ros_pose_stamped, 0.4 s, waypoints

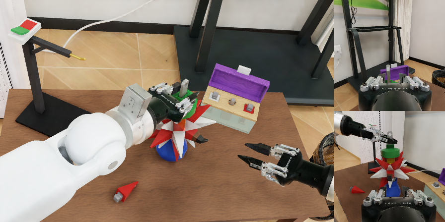R 385 -150 456, 62 70 -35, 75 -66 0, 36. L 506 -22 534, 65 -71 -27, -74 -67 1, 33. Camera 3 199 1130, 58 -21 -79, -13 -98 16
right_pose: {position: {x: 0.3847, y: -0.1498, z: 0.4556}, orientation: {x: -0.747, y: -0.339, z: -0.521, w: 0.235}}
right_gripper: {position: 0.0362}
left_pose: {position: {x: 0.5058, y: -0.0219, z: 0.5337}, orientation: {x: 0.730, y: -0.320, z: 0.550, w: 0.247}}
left_gripper: {position: 0.0333}

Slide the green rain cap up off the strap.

right_pose: {position: {x: 0.3846, y: -0.1499, z: 0.4556}, orientation: {x: -0.747, y: -0.339, z: -0.521, w: 0.236}}
right_gripper: {position: 0.0360}
left_pose: {position: {x: 0.5007, y: -0.0162, z: 0.5162}, orientation: {x: 0.730, y: -0.315, z: 0.557, w: 0.241}}
left_gripper: {position: 0.0340}
